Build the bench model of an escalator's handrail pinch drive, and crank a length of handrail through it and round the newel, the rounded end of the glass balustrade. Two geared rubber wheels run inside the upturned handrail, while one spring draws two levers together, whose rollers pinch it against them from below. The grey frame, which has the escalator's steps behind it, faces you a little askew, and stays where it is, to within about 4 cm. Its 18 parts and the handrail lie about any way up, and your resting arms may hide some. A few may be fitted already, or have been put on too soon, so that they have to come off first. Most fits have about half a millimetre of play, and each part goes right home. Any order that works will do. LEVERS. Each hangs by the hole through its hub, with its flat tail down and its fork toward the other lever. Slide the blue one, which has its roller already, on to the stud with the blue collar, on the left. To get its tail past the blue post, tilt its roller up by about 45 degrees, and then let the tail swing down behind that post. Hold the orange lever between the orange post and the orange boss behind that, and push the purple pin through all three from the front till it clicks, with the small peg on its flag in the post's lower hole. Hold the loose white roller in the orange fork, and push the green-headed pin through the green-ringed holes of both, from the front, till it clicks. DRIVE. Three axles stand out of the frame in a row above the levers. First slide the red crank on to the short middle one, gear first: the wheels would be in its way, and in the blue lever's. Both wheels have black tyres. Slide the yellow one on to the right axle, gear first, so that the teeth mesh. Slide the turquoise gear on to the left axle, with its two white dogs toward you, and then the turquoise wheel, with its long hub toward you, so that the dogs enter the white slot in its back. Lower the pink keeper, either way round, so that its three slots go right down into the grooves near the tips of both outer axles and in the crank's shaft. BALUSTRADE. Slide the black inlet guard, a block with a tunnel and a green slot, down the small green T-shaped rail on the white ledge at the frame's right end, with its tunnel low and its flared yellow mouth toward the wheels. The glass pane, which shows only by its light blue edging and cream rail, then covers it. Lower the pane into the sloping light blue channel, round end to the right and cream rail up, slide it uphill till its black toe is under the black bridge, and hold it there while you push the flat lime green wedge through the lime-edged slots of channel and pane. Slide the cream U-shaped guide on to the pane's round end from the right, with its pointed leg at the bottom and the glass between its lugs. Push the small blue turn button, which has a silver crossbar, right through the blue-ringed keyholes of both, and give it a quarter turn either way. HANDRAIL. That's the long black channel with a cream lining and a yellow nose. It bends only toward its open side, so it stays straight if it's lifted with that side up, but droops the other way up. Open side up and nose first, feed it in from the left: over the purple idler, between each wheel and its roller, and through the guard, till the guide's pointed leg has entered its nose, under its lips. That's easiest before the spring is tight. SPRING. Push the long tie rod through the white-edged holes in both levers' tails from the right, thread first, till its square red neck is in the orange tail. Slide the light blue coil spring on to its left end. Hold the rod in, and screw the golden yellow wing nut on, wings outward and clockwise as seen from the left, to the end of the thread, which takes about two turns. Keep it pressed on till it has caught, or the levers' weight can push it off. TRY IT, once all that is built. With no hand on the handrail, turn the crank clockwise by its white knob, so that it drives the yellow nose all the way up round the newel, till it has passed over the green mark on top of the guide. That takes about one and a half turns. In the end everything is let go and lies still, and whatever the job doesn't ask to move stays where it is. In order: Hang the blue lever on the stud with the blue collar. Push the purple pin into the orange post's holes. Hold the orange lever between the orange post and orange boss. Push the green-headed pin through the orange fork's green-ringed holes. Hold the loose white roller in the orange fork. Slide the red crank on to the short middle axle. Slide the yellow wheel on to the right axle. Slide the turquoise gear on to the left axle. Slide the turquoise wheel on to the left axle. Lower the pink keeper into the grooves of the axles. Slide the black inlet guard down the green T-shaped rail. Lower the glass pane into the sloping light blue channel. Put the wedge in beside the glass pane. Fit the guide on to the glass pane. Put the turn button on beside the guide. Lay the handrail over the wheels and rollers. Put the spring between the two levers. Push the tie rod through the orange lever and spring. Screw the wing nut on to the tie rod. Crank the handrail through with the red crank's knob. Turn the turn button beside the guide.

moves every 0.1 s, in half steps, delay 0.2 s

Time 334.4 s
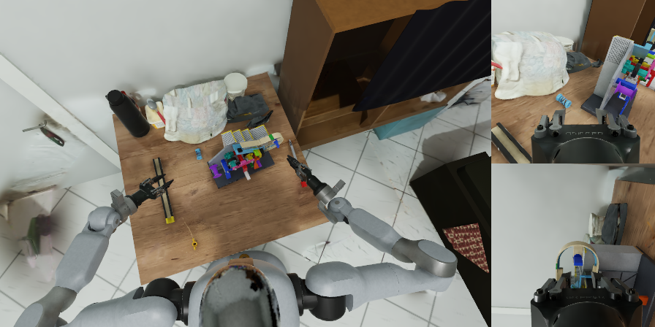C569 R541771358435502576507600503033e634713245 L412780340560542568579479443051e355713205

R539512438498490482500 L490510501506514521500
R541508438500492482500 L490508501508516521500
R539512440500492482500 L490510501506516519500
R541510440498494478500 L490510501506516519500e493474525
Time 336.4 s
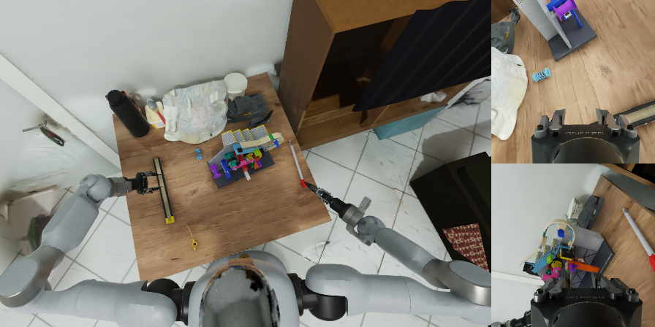C569 R558775331430525567537593505033e635686230 L400794339550580532497539408051e352691235

L486514502502530522500
L488514501502530522500
L488514501500532522500
L488514499500532522500
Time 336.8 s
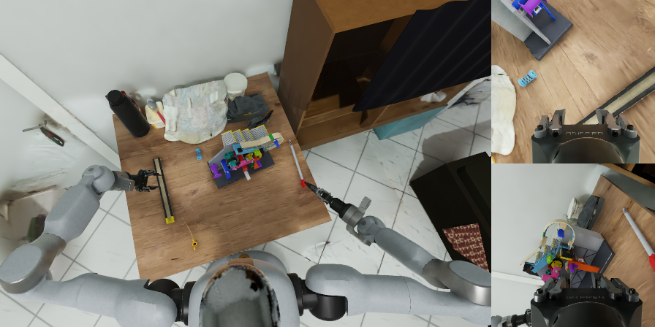C569 R558775331430525567537593505033e635686230 L398796340544586524473538412051e354688242

L486514501500532522500e509496531
L490514499500532520500e509500529
L494510503500532520500
L493508505500532520500
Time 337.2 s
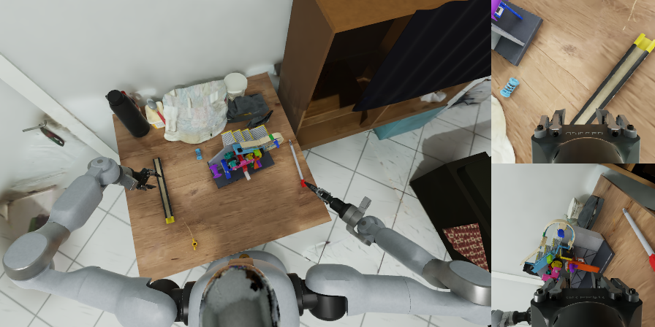C569 R558775331430525567537593505033e635686230 L395799340534593515448532421051e356685249

L492510503500532522500
L492510501498532522500
L496510500498534520500
L494512499498534520500e513500532
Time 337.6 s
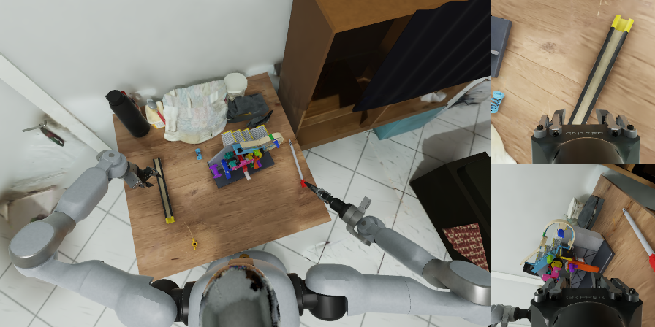C569 R558775331430525567537593505033e635686230 L393801341522597508427522436051e359683256

L494512499496532520500
L502510502496532520500
L504510502499524514500
L506512501499514508500
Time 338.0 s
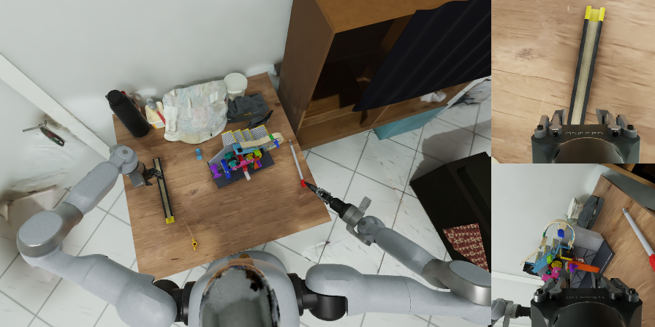C569 R558775331430525567537593505033e635686230 L391803341509600502411509455051e362682263

L506512499497510506500
L508512501497512506500
L504512502499512506500
L502508502500508504500
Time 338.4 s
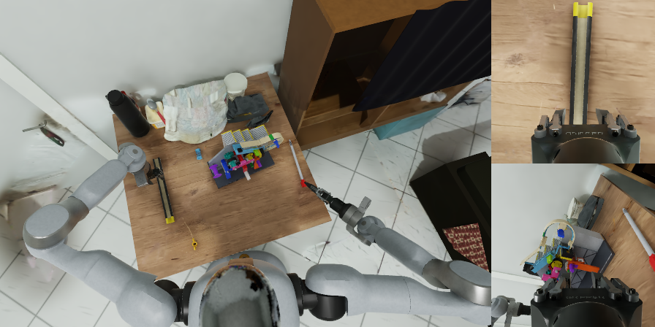C569 R558775331430525567537593505033e635686230 L392805341502600501406502465051e364681267

L504502500e509488511
Le507488509
hold
hold
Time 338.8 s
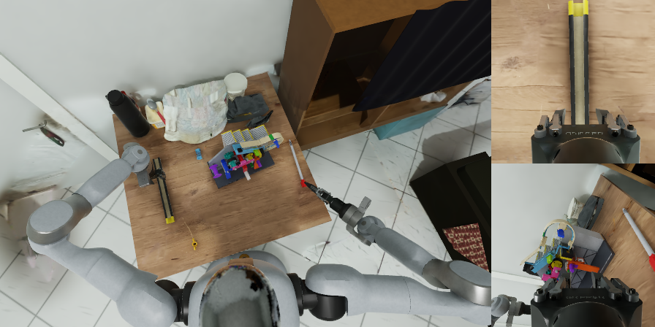C569 R558775331430525567537593505033e635686230 L393806342500600500405500470051e366681270

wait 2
L502518498500498496500
L502534498501498492500
L496536498501498494500
L496520502
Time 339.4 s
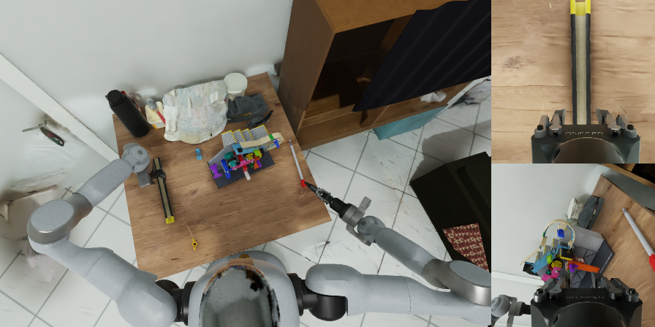C569 R558775331430525567537593505033e635686230 L394809341503600501405503469051e366681270

L500514504
L500516502
L500516500
L498514502e511490513
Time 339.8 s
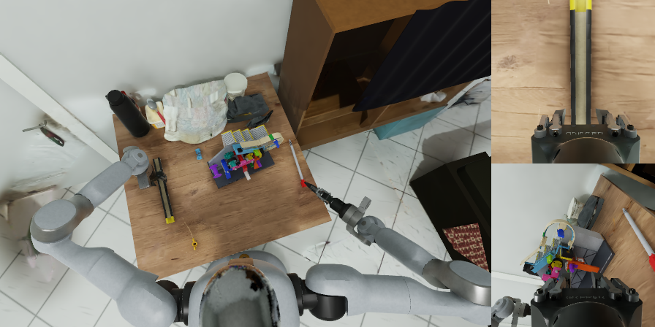C569 R558775331430525567537593505033e635686230 L393813341504600501405504468051e366683271

L500512504e512486515
L496506502
L496508500
L498510500
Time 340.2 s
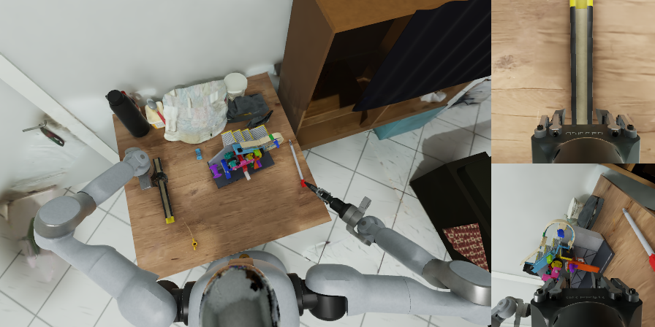C569 R558775331430525567537593505033e635686230 L394816341504600501405504469051e368683273

L498510500
L498506500500502500460e507490509
L498502502502502500460e507488507
L494500501502500500460
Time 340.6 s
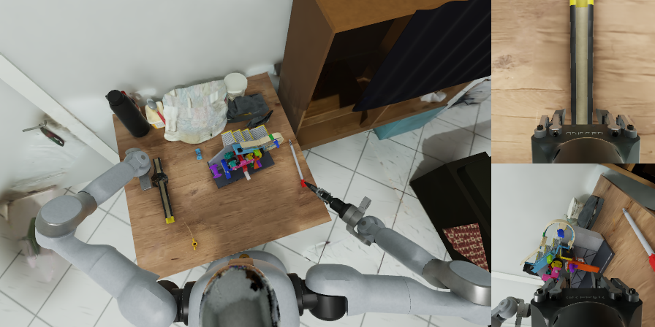C569 R558775331430525567537593505033e635686230 L394817341504600501405505468046e368683274

L496500500500500500465
L498500500500500500465
L498500500500500500465
hold
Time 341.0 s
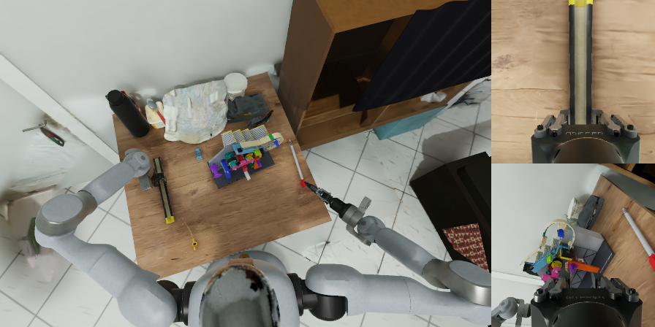C569 R558775331430525567537593505033e635686230 L393817341505600501405505469036e369682274

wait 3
L500484500
L500470500
L495450491496490502490
L488440479492480501490
L492452481492472503490
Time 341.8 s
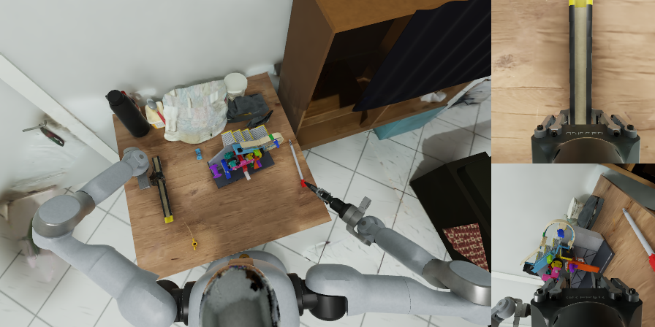C569 R558775331430525567537593505033e635686230 L393813341504600501406504467036e368680273

L498474484490466503490
L505486487488466503490
L503486492490464503490
L503486494491462505490
